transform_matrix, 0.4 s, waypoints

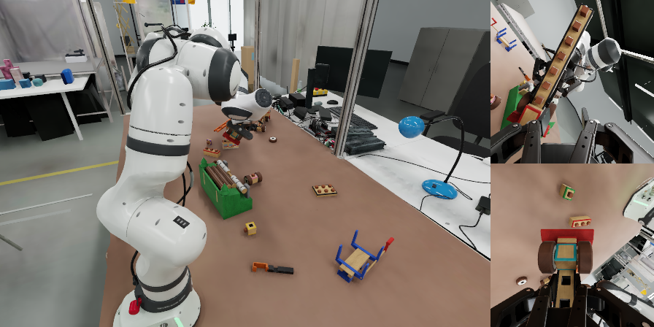R 425 100 241, 3 79 -61, -74 43 52, 32. L 421 175 276, -43 -90 10, -40 30 87, 53. Camera 53 -936 716, 30 79 -53, 93 -36 0
right matrix: -0.669 -0.743 0.029 0.425 -0.440 0.426 0.790 0.100 -0.599 0.516 -0.612 0.241; gripper: 0.032
left matrix: 0.807 -0.401 -0.433 0.421 -0.333 0.295 -0.895 0.175 0.487 0.867 0.105 0.276; gripper: 0.053

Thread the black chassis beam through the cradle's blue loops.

right matrix: -0.674 -0.738 0.034 0.426 -0.431 0.431 0.793 0.099 -0.600 0.520 -0.608 0.238; gripper: 0.000
left matrix: 0.704 -0.593 -0.391 0.453 -0.184 0.380 -0.907 0.154 0.686 0.710 0.158 0.283
